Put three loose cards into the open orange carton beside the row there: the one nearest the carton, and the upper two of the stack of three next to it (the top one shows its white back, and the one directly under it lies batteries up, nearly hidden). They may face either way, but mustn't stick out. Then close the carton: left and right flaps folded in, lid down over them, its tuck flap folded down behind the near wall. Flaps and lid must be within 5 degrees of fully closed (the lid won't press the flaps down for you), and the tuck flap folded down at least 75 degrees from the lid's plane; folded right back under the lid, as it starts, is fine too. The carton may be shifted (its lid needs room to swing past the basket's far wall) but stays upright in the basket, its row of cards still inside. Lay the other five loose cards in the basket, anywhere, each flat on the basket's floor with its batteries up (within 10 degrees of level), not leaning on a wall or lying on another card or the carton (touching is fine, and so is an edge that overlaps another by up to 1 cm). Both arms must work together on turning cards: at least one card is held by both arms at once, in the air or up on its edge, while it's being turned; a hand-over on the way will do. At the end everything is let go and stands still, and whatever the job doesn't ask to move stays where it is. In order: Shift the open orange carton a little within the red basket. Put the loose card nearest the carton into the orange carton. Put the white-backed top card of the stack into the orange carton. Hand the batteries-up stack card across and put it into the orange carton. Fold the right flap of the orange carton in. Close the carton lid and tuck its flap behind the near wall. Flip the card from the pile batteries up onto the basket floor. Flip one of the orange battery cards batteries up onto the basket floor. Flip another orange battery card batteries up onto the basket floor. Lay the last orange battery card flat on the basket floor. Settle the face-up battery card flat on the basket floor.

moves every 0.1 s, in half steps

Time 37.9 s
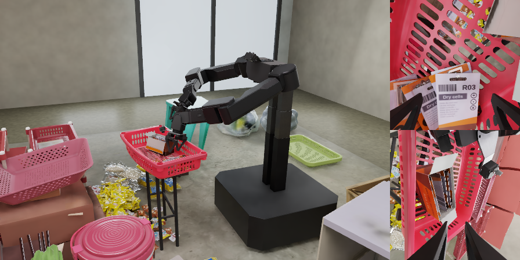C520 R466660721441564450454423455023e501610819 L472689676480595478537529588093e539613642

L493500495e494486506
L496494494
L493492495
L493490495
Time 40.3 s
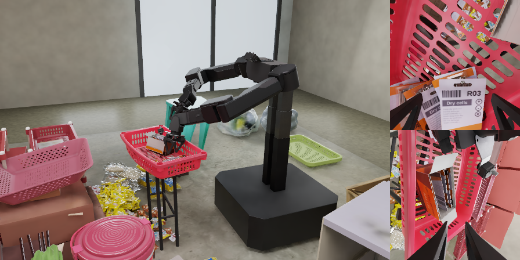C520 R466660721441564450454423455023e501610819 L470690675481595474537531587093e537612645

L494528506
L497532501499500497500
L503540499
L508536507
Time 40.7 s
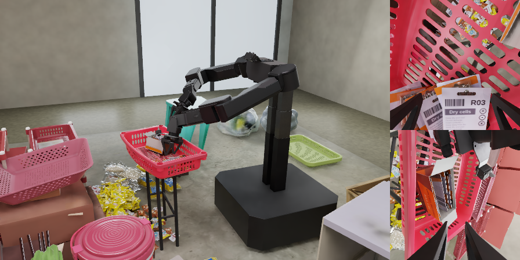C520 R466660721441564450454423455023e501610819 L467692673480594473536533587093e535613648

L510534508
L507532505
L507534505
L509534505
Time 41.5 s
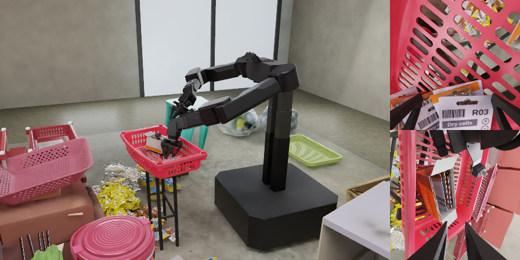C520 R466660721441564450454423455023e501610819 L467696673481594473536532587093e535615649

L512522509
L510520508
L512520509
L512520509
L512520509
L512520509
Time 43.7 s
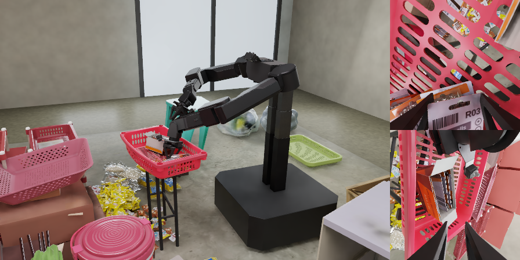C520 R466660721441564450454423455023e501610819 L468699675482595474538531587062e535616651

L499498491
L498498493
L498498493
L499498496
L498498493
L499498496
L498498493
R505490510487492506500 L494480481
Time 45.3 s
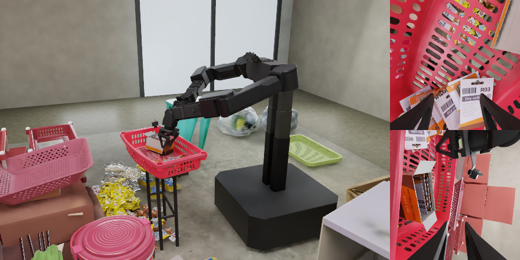C520 R468652728445531423479405476023e512612836 L462679672479598494546515588062e537604641

R511498474485494512500 L466410494521504512500
R508504454488496517500 L463416508520502509500e507482486
R506508430488500521500 L458422517520498509500e500486500
R509514422488500515500 L460436522517498511500
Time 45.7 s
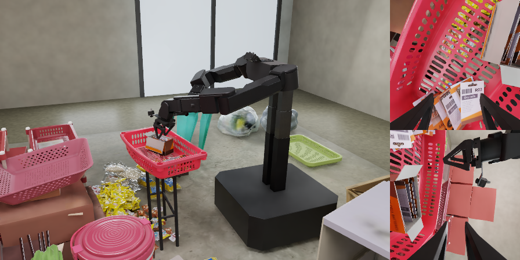C520 R469650721442516420494401485023e510618832 L456666673475597507546506589062e538601640

R508516424491500514500 L462444546514500507500
R498516434491504518500 L461446562512498507500
R501518432492504516500e488558438 L460446564510498508500
R508522448495500507500e494546453 L471456545508500507500
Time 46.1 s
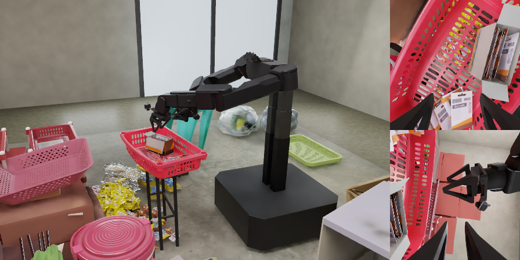C520 R470652710439504421506401490023e507627822 L451660683473595513546501589062e534599646

R504514459494502504500 L476464530509498505500
R493502466497504509500 L477468522507496505500
R500504460495502507500 L477466528507498505500
R506504460494500506500 L481466534507500505500
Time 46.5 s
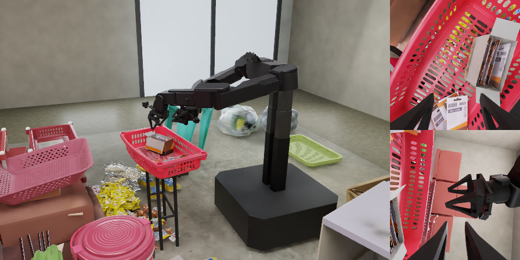C520 R469653705437499422512401492023e507631817 L448658687472595515544499590062e533598649

R505506468496500505500 L482466526505500504500
R502508471 L484470520505500504500
R504504478 L486472514504500506500
R504502476497498503500 L489474517504500506500
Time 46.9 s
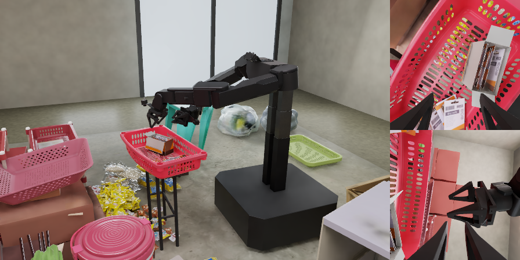C520 R469653703436496423515401493023e506633814 L446657689472595516543498590062e532598652

R505502474496500505500 L489472519505500504500
R505508470497500503500 L487470525505502504500
R508506471 L487472523505502504500
R506504479 L492474516
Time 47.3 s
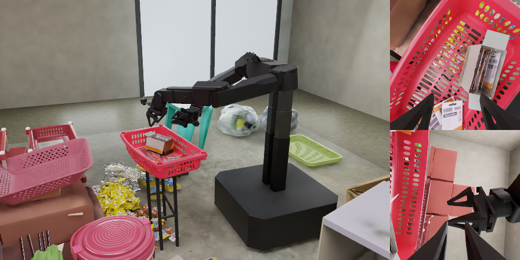C520 R469654701436494423517402494023e506634812 L445656691471594517543497590062e531597653

R505502485 L493478508
R505502485 L494478506
R505502485 L494478506
R505502485 L495478509
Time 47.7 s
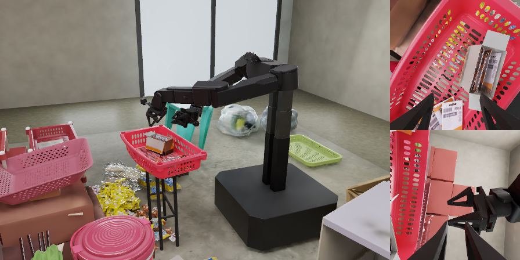C520 R469654701436494423517402494023e506634811 L445656691471594517543497590062e531597654

R505502485 L495476509
R505500487 L495478509
R503500492 L495476509
L495478509
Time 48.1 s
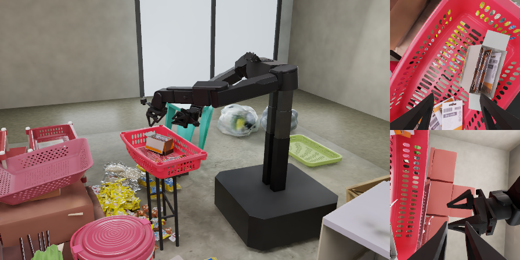C520 R469654699436493423517402495023e506635810 L445656691471594517543497590062e531597653

L495478509
L495478509
L495478509
L495478509
L495482507
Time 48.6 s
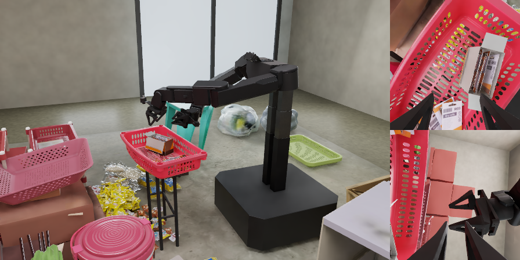C520 R469654699436493423517402495023e506635810 L445654691470594518543496590062e531597653

L498490506
L501496504
L501498504
L501498504
L501498504
L501498504
L501498503
L501498504
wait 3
R517500511 L520512486501500496468
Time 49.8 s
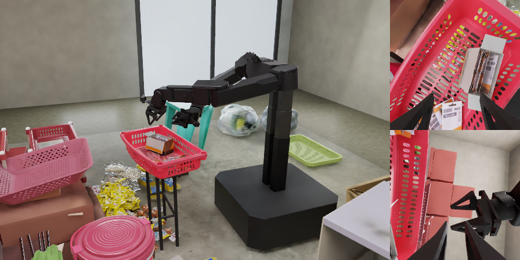C520 R469654699436493423517402494023e506635810 L445653692470594518543496590056e531597652

R533500520 L541526468503500491468
R549502528 L556540446505500487481
R537502528 L537538443503496491500
R518502526 L543550452502496490500
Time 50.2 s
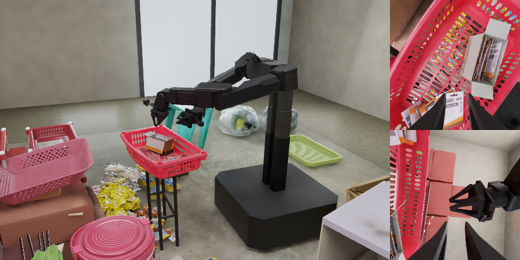C520 R475654701436492423517402495023e507636813 L451655685474595520542492590029e535598644

R512498521 L552550463505500487500
R518498521 L562554457505502485500
R514502520 L543546452502496490500
R507504517 L542542454502496488500
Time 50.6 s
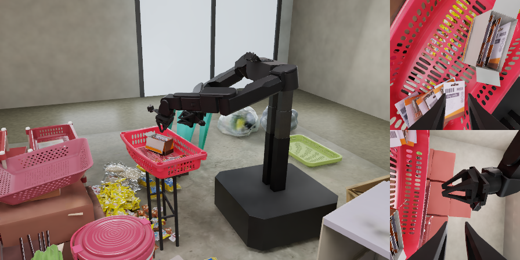C520 R477654702437492423517402496023e508636814 L459661679481596522542487590029e540602637

R503502516 L552544461505500487500
R503500516 L562554452505500487500
R503500516 L547550451502498488500
R503502516 L545546452502498488500
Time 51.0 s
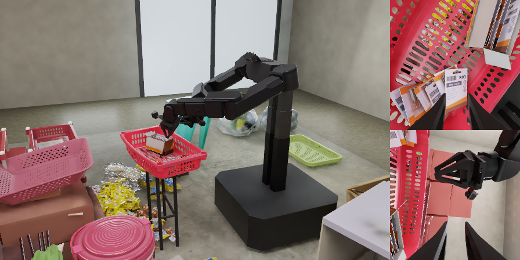C520 R477653702437492423517402496023e508636814 L467666672487596525542483589029e545604630

R501502515 L551544459503498486500
R501502515 L563556448504498484500e535514462
R501502515 L547548451502496488500e528506470
R501502515 L542546455497498490500
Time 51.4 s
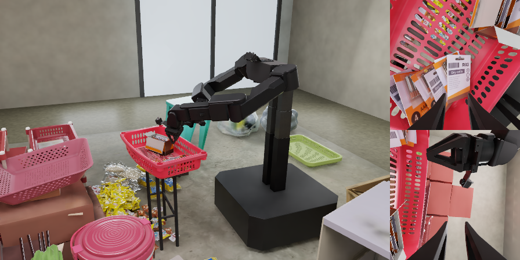C520 R477653702437492423517402496023e508635814 L474671666493596528540478589029e549605626

R501502515 L538542471501500492500
R500502511 L542546471502498490500
R502500505 L543550464500496487500
L534540472500498489500
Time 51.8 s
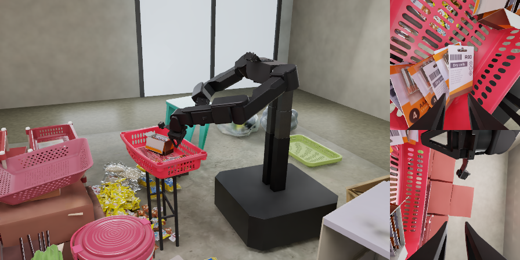C520 R477654704436493423517402495023e508635815 L478675663496596529540475588029e551607624

L523536483500498494500
L520538486500498494500e503502497
L523542485498498493500e503502499
L519540477494498494500
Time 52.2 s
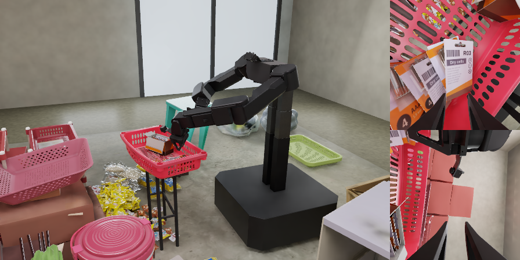C520 R478654704436493423517402495023e508635815 L481680664499595530541473587029e551607624

L512528479
L509526482
L510530484
L512528485
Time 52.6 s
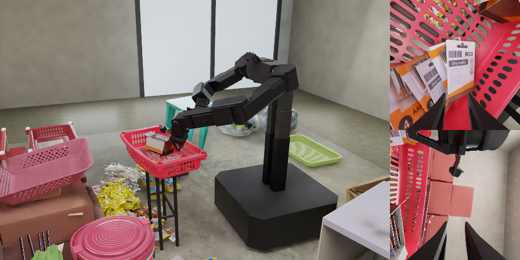C520 R478654704436493423517402495023e508635815 L481680663498595530540473588029e551607624

L512526485
L511524487
L511524487
L512524485
L512524485
L512524485
L512524485
L511524487
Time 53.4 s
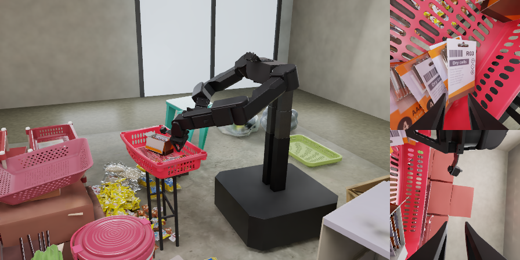C520 R478654704436493423517402495023e508635815 L481682663499595530539473588029e551608624

L510518491
L505510491
L503506491
L503506491
L503508491
L503508491
L503508491
L503508491
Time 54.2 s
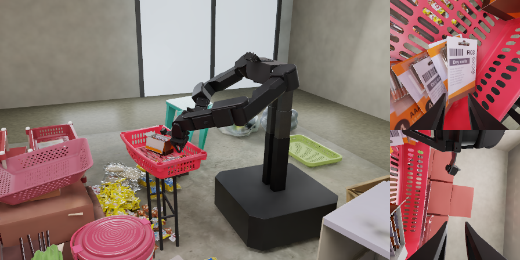C520 R478654704436493423517402495023e508635815 L482683663499595530539472588029e551609624

L503508491
L503506491
L503504492
L502504494
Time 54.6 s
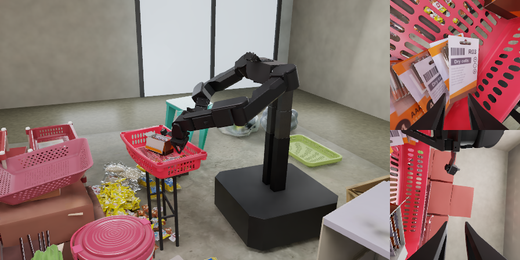C520 R478654704436493423517402495023e508635815 L482683663499596530539473588029e551609624

L502502494
L502502494
L502502494
L502502494
L502502494
L502502494
L501502496
L501502496
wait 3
L501514503
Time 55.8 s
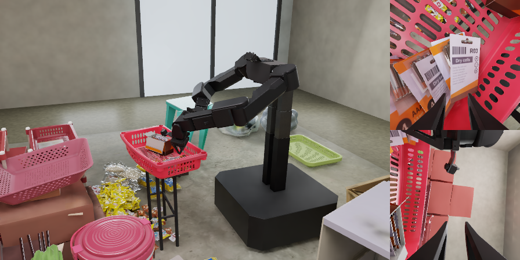C520 R478654704436493423517402495023e508635815 L482684662499596529539474588029e552609624

L502528505
L505538510501500496500
L503534516
L497518520
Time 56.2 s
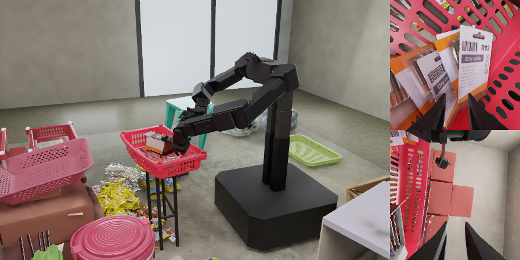C520 R478654704436493423517402495023e508635815 L484690660500596529536473589029e552612624

L494512528
L494510528
L497514526
L497512525
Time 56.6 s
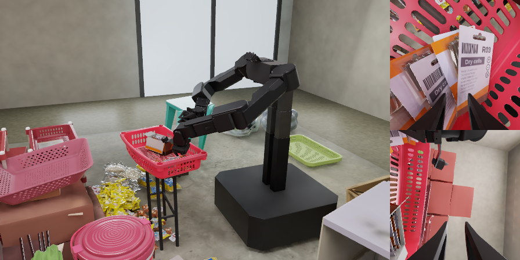C520 R478654704436493423517402495023e508635815 L483692661500596529537473589029e551613625

L496510524
L497514525
L497514525
L499512521
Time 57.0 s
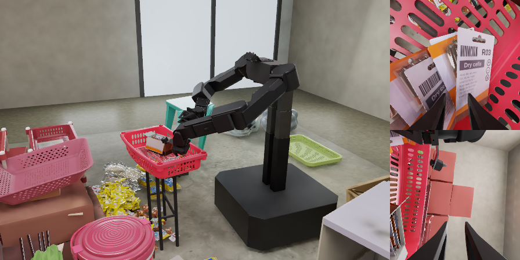C520 R478654704436493423517402495023e508635815 L483694662499596529537473589029e551614626

L500510519
L500508517
L500508517
L500508517
L500508517
L500508517
L500508519
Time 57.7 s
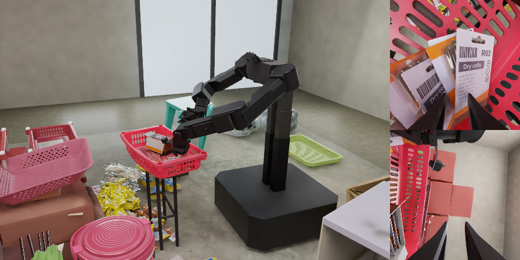C520 R478654704436493423517402495023e508635815 L483694663500596529538473589029e550615627

L501506515
L499498508
L497496508
L497496508
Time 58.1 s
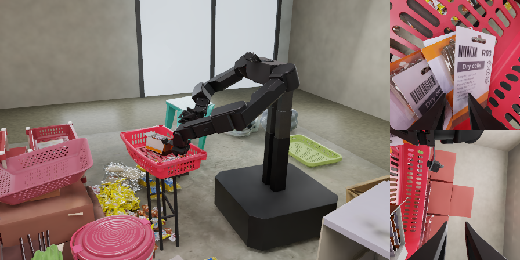C520 R478654704436493423517402495023e508635815 L483695664500596529538473588029e550615627

L497496508
L497496508
L497496508
L497496508
L497496508
L497496508
L498496506
L498496506
L499498504
L497498503
hold
L499498504
L499498504
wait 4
L499498502498500499500
L499500504
L499500504500500500471
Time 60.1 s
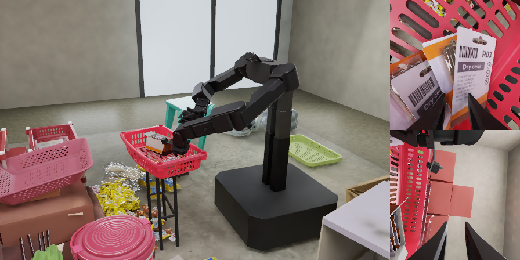C520 R478654704436493423517402495023e508635815 L483695665500596529538473589024e550615628

L499500502500500500471
L499500497500498500484
L500502489498496499487
L502490490498496499487
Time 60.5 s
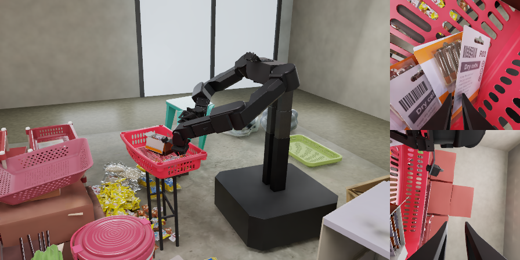C520 R478654704436493423517402495023e508635815 L483695667501596529539473588014e549615628

L501476492498496499488
L501466496
L503462503
L503460503501498503489
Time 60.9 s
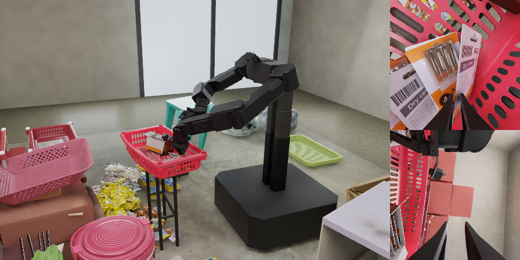C520 R478654704436493423517402495023e508635815 L484692670502596528539474588009e549614628

L504460501501496503491
L506462502501496503493
L507462505504496501494
L508464507
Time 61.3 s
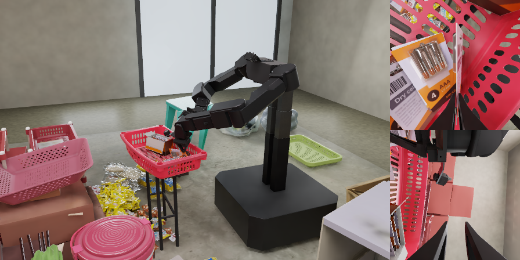C520 R478654704436493423517402495023e508635815 L486688674502596527539474588003e549612627

L508466507
L493452491
L477436477
L459416479501498509500
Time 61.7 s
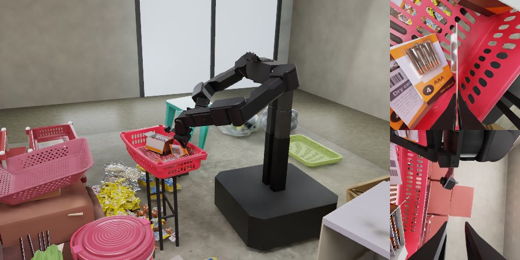C520 R478654704436493423517402495023e508635815 L485682676503596527540474588002e549609627

L447406483499498515499
L439392497497502520499
L434384512497506526499
L433390533496510528499
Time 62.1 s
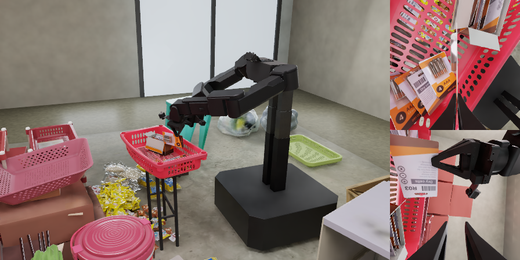C520 R478654704436493423517402495023e508635815 L475665677492597525546481587002e546600628

L437404539494510528499
L451440553494510521499
L460466558496508516499
L466480554498506512499
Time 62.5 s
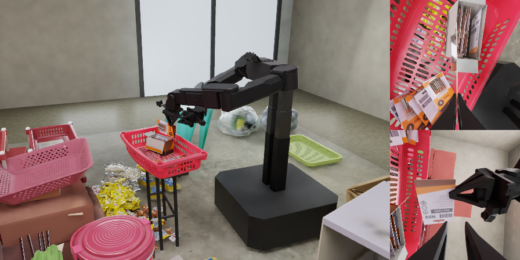C520 R478654704436493423517402495023e508635815 L467657690482596524556490583002e540596636

L467486550498506512499
L466490552497504514499
L468494554496504511499
L481496536498504506499
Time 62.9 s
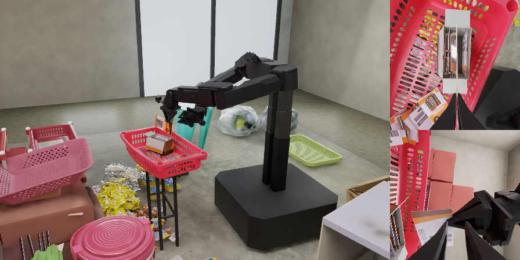C520 R478654704436493423517402495023e508635815 L463656703477594524561495579002e535596644

L480500525497502508499
L477506515497500508499
L481510519498500506499
L485506524
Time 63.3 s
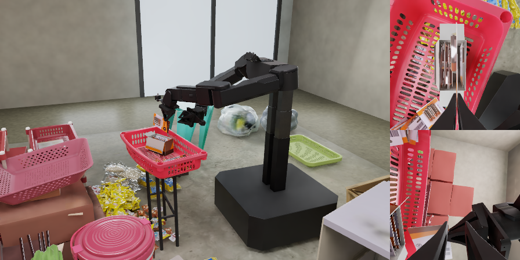C520 R478654704436493423517402495023e508635815 L459657709473593524563499578002e533596649

L491506512499500502499
L492514497
L493518489
L495522492
